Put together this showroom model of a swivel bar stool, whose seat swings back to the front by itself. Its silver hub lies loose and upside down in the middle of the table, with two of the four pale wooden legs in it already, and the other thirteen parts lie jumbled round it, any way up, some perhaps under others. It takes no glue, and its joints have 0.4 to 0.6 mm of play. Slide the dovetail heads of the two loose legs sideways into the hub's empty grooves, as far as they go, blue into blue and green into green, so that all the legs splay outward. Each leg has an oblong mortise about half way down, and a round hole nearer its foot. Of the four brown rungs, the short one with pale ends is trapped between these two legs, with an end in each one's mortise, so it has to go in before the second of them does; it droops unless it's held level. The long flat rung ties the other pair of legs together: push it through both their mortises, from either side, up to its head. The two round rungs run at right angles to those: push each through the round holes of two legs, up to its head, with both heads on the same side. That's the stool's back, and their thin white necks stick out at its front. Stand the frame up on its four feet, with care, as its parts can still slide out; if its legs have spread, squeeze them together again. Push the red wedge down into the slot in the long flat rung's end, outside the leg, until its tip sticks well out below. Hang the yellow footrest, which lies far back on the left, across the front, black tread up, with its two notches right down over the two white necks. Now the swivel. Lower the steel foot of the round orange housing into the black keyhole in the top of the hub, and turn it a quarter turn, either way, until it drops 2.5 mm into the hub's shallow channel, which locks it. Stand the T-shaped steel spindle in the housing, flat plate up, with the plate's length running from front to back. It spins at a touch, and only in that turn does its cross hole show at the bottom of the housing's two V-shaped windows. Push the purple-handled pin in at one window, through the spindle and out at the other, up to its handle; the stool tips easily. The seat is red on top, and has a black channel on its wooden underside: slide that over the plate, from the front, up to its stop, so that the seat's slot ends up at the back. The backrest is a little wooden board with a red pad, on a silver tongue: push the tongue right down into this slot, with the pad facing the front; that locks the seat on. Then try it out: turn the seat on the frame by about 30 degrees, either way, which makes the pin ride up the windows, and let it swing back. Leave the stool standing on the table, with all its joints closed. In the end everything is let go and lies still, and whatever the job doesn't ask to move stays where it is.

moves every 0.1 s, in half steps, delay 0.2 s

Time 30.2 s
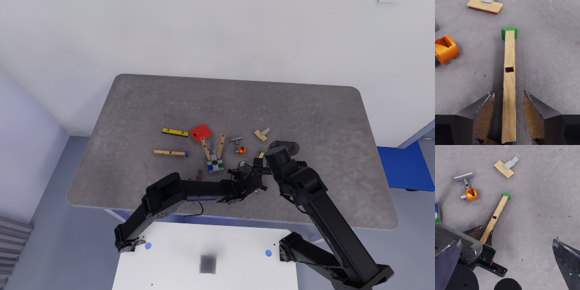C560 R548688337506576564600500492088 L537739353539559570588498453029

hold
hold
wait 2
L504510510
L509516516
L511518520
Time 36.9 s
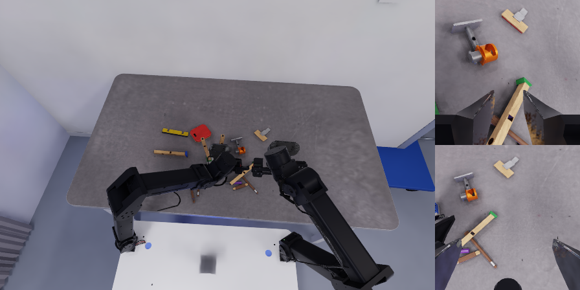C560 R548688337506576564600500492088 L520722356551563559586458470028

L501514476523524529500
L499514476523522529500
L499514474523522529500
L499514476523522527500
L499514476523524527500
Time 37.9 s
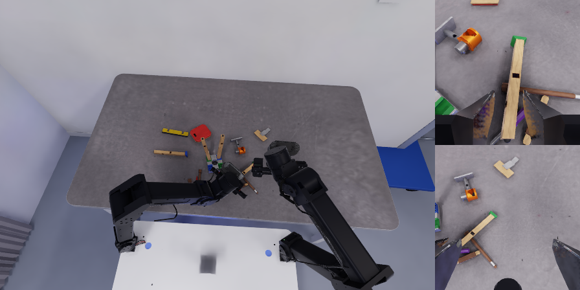C560 R548688337506576564600500492088 L519731343546564562573513433028

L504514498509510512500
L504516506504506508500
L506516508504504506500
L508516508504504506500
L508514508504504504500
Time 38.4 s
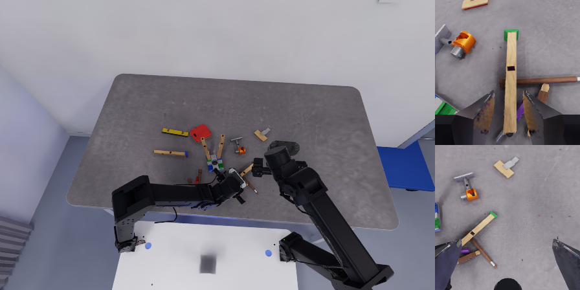C560 R548688337506576564600500492088 L519734342545563563566525429028

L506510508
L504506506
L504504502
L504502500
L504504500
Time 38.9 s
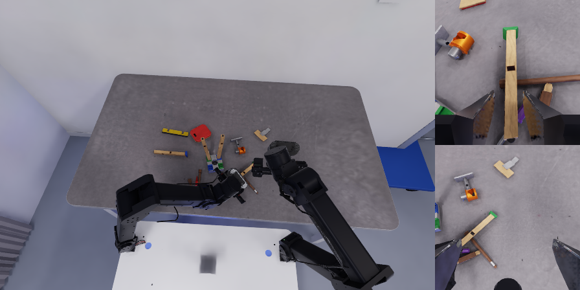C560 R548688337506576564600500492088 L520735343545563564564527428028

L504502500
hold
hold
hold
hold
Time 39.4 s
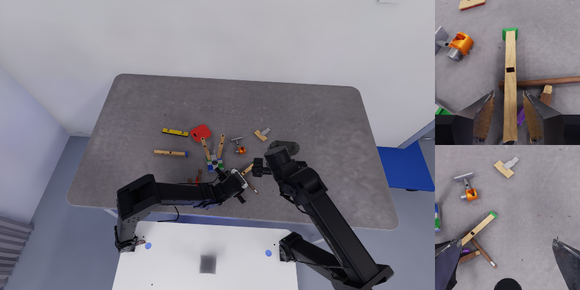C560 R548688337506576564600500492088 L520735344545563563564527428028

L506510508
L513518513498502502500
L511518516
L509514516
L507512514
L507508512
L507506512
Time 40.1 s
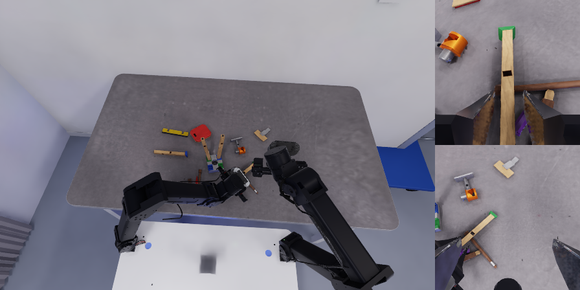C560 R548688337506576564600500492088 L523739346545564562563527427028

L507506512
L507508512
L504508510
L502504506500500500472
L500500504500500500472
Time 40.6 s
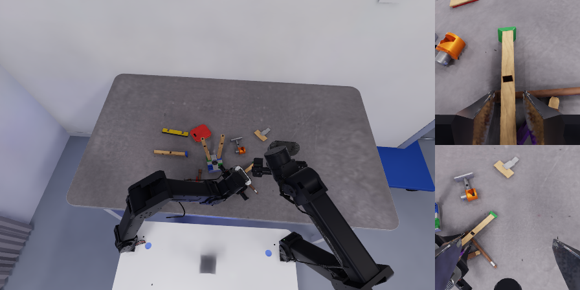C560 R548688337506576564600500492088 L525741349545564562563527427028

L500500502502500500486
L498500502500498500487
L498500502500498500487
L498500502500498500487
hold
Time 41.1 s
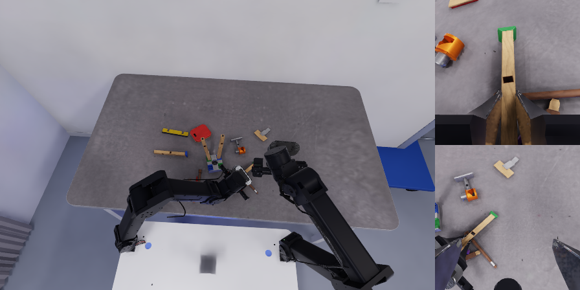C560 R548688337506576564600500492088 L525741349545564562563527427013

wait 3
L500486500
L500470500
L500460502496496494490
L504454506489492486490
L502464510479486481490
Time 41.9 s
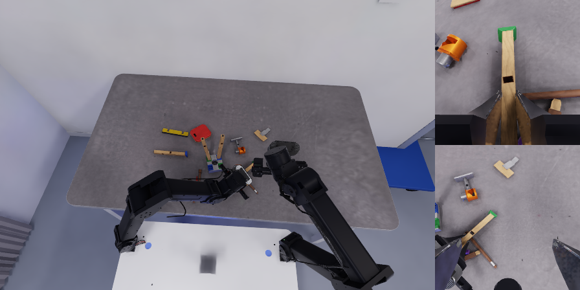C560 R548688337506576564600500492088 L525738349544564563563527428013

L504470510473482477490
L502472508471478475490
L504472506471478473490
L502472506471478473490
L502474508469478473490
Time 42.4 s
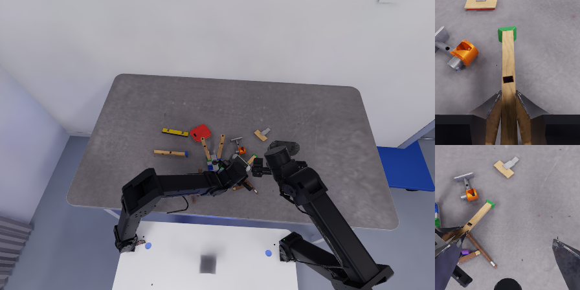C560 R548688337506576564600500492088 L526731352546568557576503436013

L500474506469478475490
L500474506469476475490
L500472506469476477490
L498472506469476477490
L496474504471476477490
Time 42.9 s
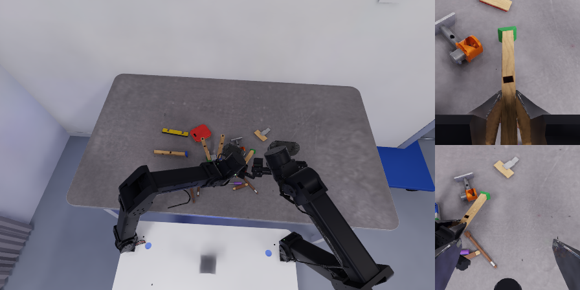C560 R548688337506576564600500492088 L526726355548571551585477452013

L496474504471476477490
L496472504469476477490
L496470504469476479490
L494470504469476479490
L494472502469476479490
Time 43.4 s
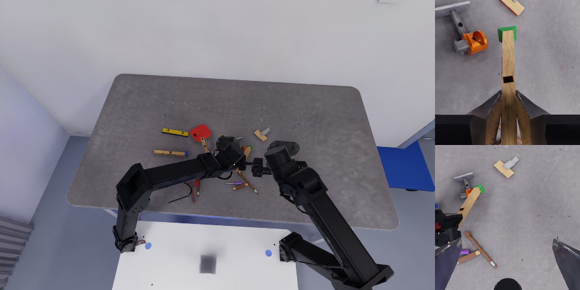C560 R548688337506576564600500492088 L525721357551574544586454478013

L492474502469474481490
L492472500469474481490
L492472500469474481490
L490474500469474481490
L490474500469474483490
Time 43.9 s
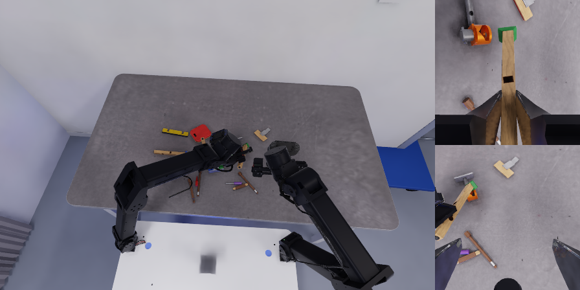C560 R548688337506576564600500492088 L524715359553576537580440508013

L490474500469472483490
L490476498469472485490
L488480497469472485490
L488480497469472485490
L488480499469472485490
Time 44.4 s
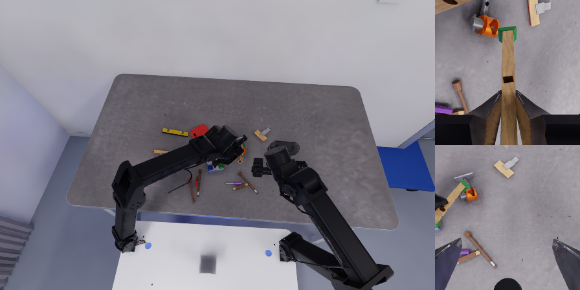C560 R548688337506576564600500492088 L522710360555577531566436540013

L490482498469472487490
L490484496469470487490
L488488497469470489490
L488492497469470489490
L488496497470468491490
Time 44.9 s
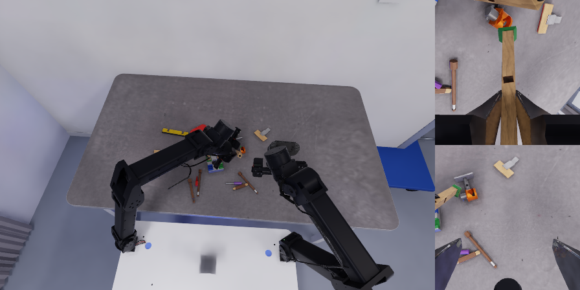C560 R548688337506576564600500492088 L520707361557578526547443568013

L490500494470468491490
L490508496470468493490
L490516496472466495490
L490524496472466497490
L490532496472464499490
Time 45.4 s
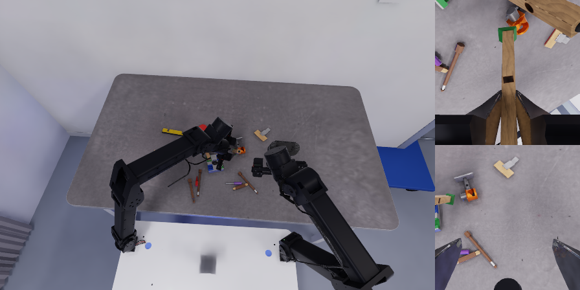C560 R548688337506576564600500492088 L517707362556579523523458588013

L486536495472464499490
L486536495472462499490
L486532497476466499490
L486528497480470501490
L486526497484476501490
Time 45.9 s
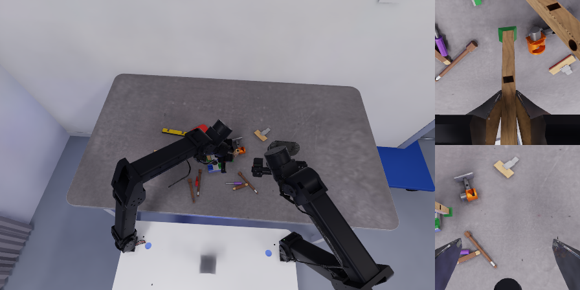C560 R548688337506576564600500492088 L515713362551583522494479597013

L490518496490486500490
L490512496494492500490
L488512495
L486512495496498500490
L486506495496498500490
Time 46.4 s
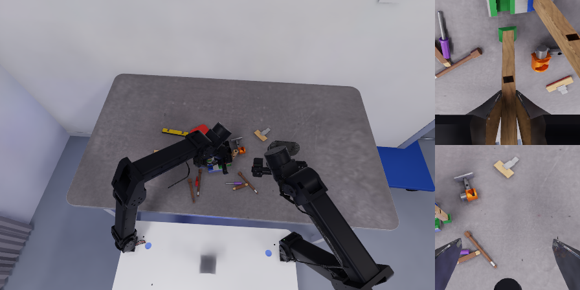C560 R548688337506576564600500492088 L513718362549584521483485597013

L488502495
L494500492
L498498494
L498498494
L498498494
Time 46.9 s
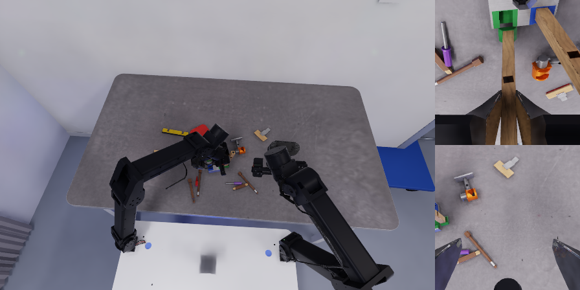C560 R548688337506576564600500492088 L511719362549585521482486597013

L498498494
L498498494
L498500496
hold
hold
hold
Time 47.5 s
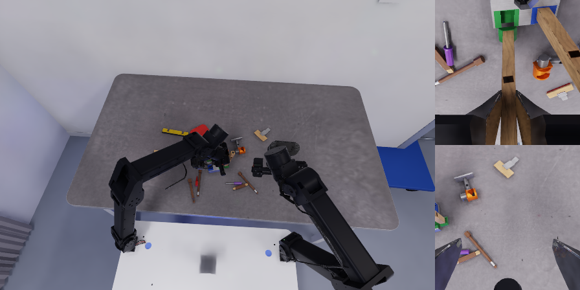C560 R548688337506576564600500492088 L511719361549585521482487597013

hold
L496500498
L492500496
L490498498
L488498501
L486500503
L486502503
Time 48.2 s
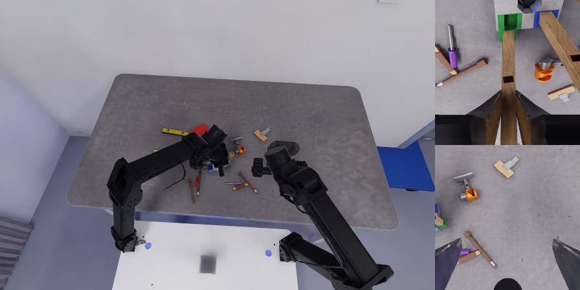C560 R548688337506576564600500492088 L509719360549585520482488598013

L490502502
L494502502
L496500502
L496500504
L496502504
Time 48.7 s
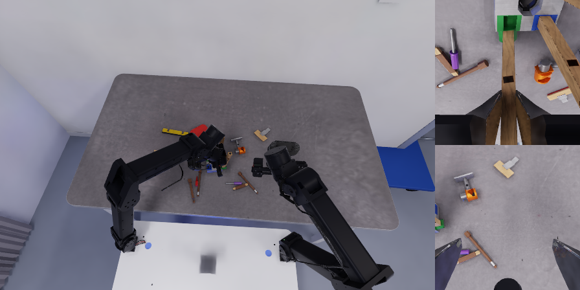C560 R548688337506576564600500492088 L508719360549585520482488598013

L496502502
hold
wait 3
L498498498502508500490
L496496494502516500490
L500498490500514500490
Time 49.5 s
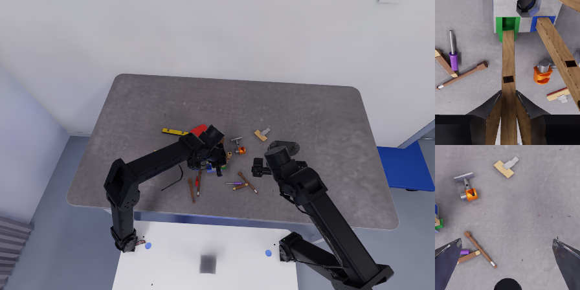C560 R548688337506576564600500492088 L507719360549585520483487598013

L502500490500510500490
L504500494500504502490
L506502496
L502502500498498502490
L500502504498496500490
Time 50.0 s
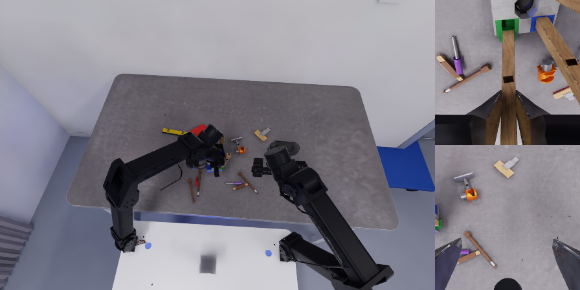C560 R548688337506576564600500492088 L507719359549585518489486598013

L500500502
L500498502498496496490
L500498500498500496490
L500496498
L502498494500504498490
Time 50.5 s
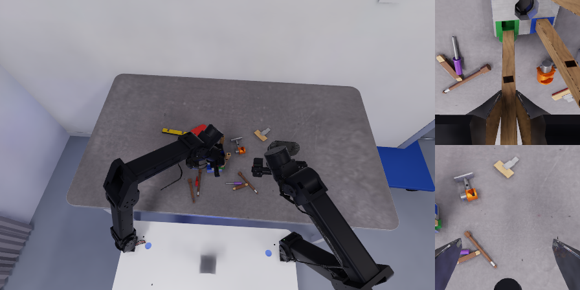C560 R548688337506576564600500492088 L506719359549585517488487598013

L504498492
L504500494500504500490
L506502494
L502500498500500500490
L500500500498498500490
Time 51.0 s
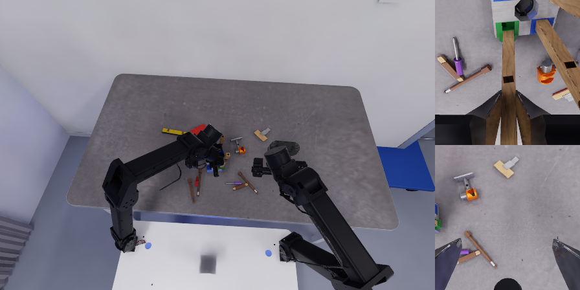C560 R548688337506576564600500492088 L506719359550585517489487598013

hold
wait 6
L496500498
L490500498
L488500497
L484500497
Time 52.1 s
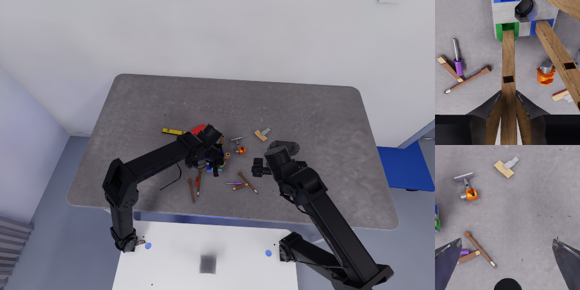C560 R548688337506576564600500492088 L506719359549585517488487598013

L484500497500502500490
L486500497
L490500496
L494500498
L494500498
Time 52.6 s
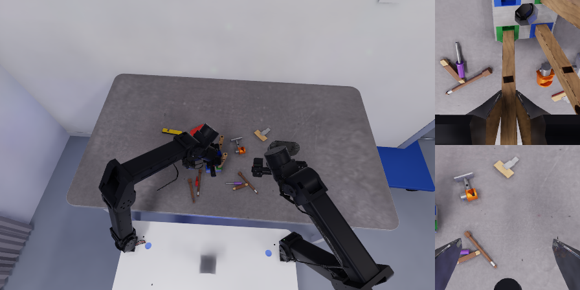C560 R548688337506576564600500492088 L503719359550585517488488599013

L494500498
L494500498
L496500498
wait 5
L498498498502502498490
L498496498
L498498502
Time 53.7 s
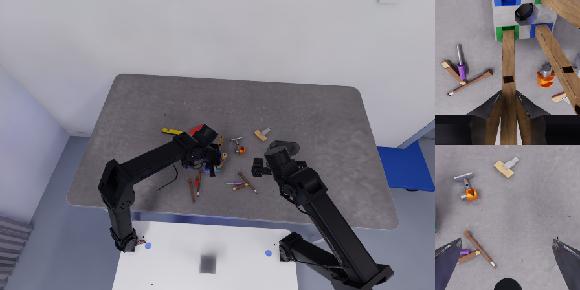C560 R548688337506576564600500492088 L503719359550585516489487599013

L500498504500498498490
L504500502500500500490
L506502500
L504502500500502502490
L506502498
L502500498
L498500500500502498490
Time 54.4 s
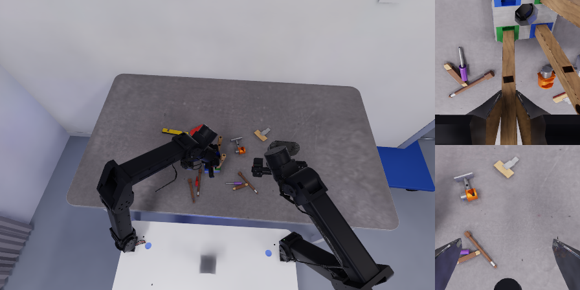C560 R548688337506576564600500492088 L502719358549586517490487599013

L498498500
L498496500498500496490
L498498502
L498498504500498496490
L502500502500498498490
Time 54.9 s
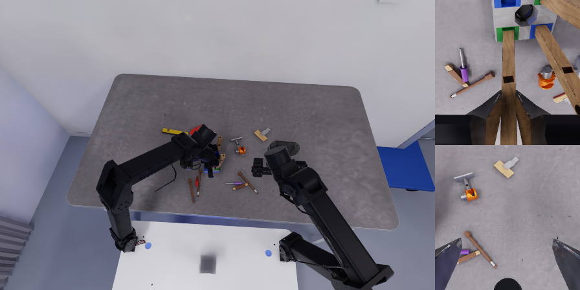C560 R548688337506576564600500492088 L501719358550585516490487599013

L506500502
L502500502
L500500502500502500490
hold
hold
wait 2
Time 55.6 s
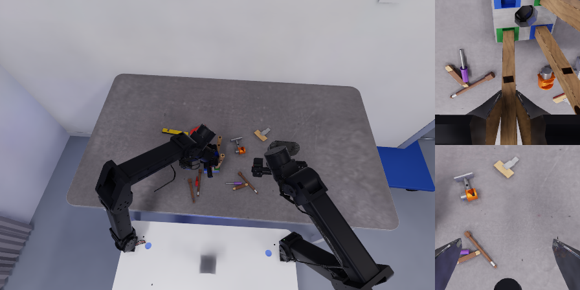C560 R548688337506576564600500492088 L501719358550585516490487599013

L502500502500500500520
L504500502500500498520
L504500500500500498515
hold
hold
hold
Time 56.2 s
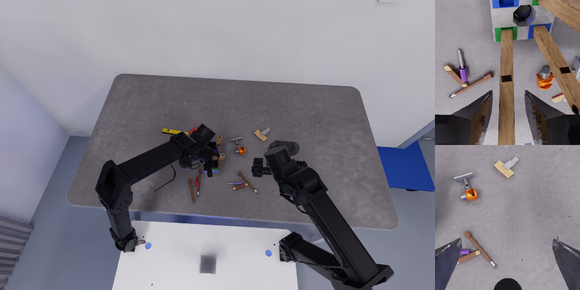C560 R548688337506576564600500492088 L501719359550585516490487599032

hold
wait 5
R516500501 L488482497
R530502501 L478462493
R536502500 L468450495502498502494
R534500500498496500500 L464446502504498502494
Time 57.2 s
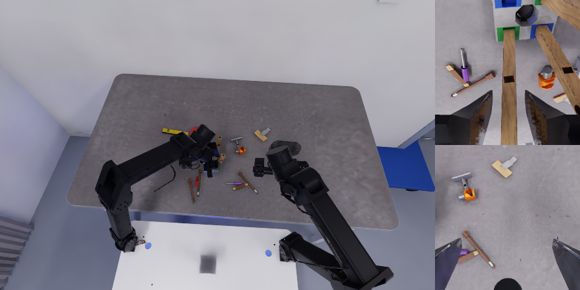C560 R550688337506576564600500491088 L500718358550585515490488599032

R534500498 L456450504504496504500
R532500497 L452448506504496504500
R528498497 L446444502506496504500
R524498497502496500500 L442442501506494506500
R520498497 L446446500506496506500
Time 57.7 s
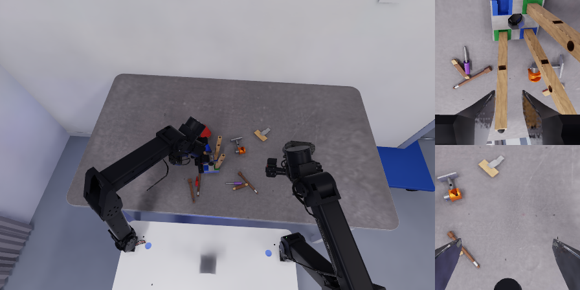C560 R560688336507577563600500490088 L491706358549585518487487598027

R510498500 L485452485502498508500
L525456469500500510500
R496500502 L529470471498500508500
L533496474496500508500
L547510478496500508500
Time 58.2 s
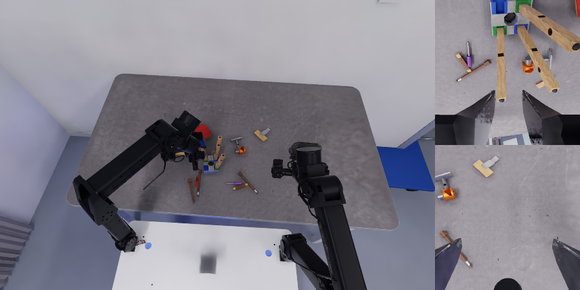C560 R563688335506577564600499491088 L489694355546587521487483598027

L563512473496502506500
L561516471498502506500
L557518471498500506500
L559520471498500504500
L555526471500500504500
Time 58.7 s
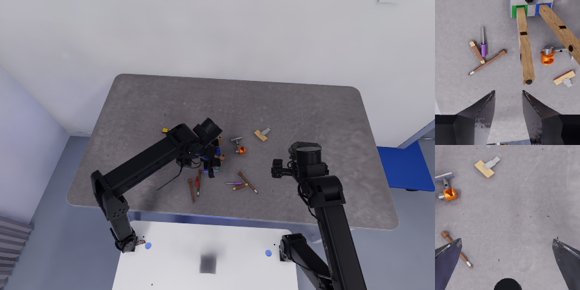C560 R563688336506576564600500491088 L504698347541590517491486599027

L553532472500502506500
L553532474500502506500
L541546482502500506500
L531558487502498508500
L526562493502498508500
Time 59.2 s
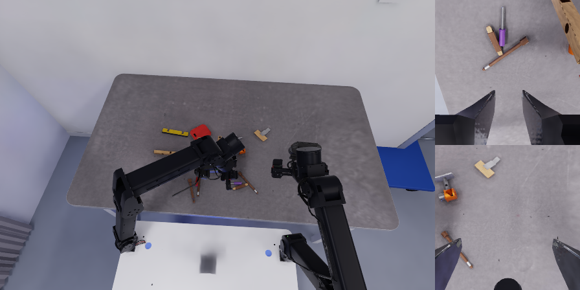C560 R563688336506576564600500491088 L518706339538591514495486599027

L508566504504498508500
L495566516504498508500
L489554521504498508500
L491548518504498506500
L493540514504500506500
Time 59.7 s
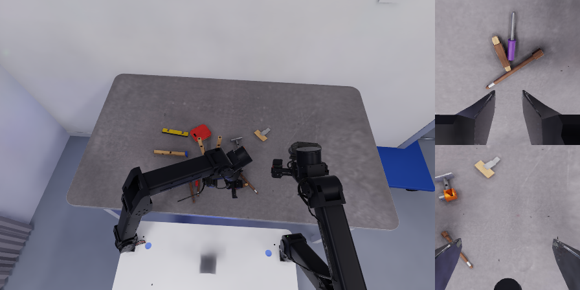C560 R563688336506576564600500491088 L520721339532593515495485599027

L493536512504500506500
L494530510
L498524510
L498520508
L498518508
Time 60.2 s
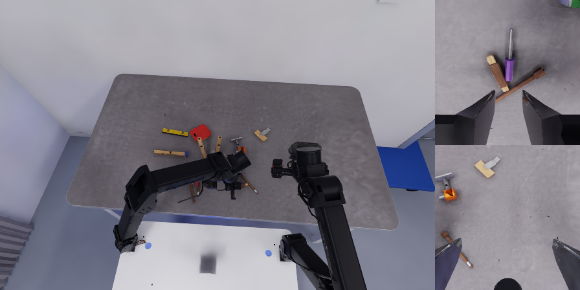C560 R563688336506576564600500491088 L519730340529594517495484599027

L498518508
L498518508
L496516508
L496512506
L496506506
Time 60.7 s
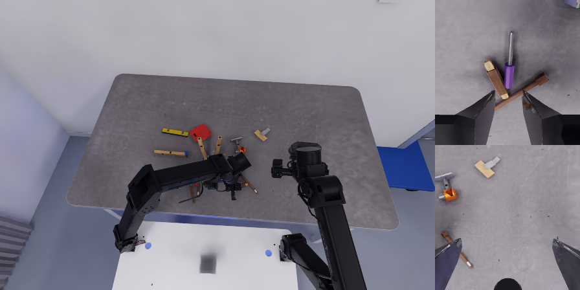C560 R563688336506576564600500491088 L519734341529594517495484599027

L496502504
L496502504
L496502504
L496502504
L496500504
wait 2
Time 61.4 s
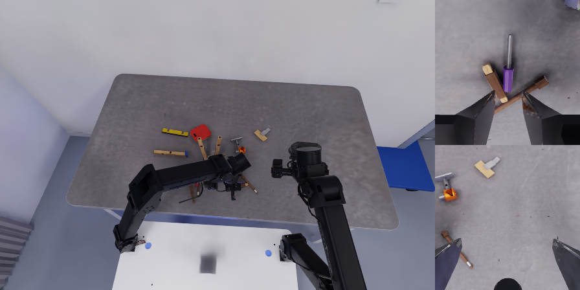C560 R563688336506576564600500491088 L519735342529594518495483598027

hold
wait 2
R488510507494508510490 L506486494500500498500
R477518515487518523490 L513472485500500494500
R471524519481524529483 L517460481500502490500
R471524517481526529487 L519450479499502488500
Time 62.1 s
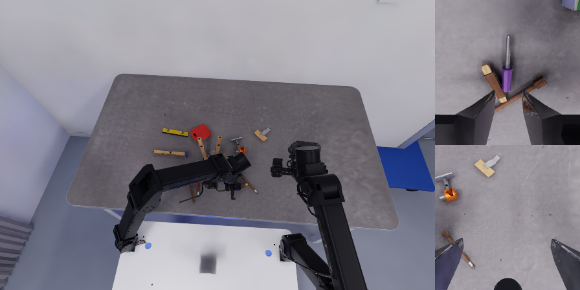C560 R561690337504579561599505487080 L520734341529594518496483598027

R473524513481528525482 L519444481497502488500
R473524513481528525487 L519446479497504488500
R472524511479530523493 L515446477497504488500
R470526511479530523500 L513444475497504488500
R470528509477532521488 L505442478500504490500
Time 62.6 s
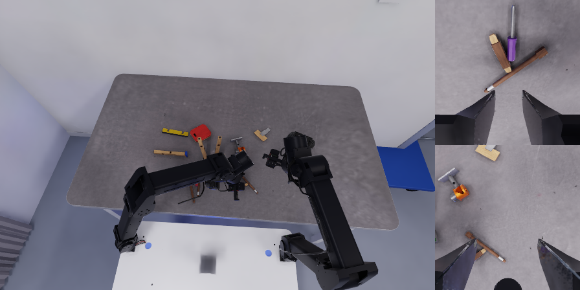C560 R554695341499587549593520467059 L523724338536592517497483598027

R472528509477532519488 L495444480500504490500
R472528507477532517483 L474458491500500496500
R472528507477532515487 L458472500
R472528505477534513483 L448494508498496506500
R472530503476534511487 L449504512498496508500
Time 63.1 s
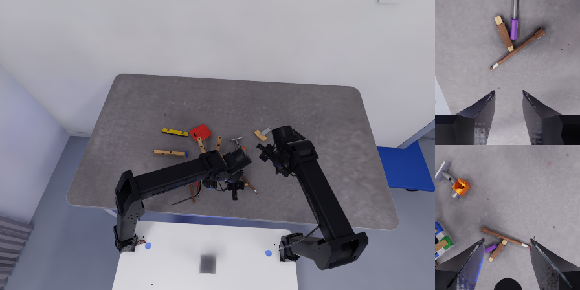C560 R546702344494594533578525443041 L521713335541590517497483598027

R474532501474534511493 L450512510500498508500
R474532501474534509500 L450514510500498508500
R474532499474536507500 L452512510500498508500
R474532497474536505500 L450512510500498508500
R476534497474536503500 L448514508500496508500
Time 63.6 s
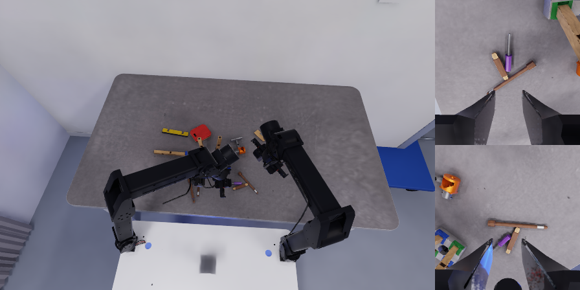C560 R539709346491598517559519421027 L509716338534593517495483599027

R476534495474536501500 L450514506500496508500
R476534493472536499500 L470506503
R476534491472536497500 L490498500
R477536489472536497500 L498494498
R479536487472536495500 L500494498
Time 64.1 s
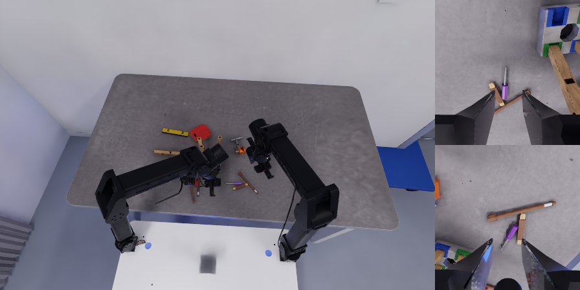C560 R531718347490600500532503405027 L499719340527595517494484598027

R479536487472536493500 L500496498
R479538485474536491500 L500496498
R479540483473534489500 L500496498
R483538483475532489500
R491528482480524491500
